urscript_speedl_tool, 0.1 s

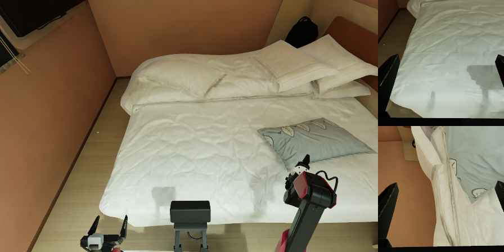R 557 793 449, 63 16 76, -10 99 -13, 105. L -339 758 188, -1 8 100, 100 7 1, 106. Camera 1019, -2 74 67, 100 3 0

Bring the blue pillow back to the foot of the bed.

speedl(in_tool([-0.012, 0.110, -0.034, -0.21, 0.37, 0.08]), a=5) # right
rq_move(0) # right
speedl(in_tool([0.000, 0.000, 0.000, 0.00, 0.00, 0.00]), a=5) # left
rq_move(1) # left
